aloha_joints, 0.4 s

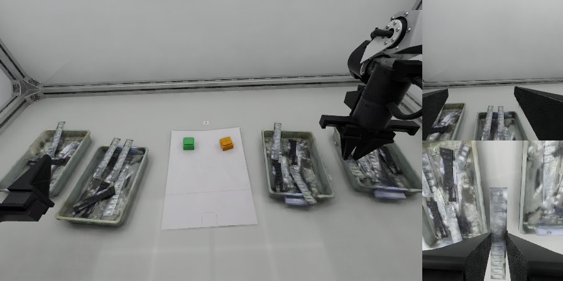R joints -6 109 82 -73 -1 5, 308 -322 100, -18 3 -98, -17 -98 0, 19. L joints -2 1 1 1 1 0, 240 284 206, 100 -5 0, -5 -100 1, 88. Camera 35 -21 456, 69 0 -73, -3 -100 -3
[-0.035, 0.025, 0.009, 0.019, 0.025, -0.002, 1.00, -0.100, 1.898, 1.423, -1.271, -0.009, 0.093, 0.21]

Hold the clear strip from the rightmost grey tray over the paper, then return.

[-0.035, 0.025, 0.009, 0.019, 0.025, -0.002, 1.00, 0.105, 1.877, 1.468, -1.285, -0.033, 0.280, 0.07]
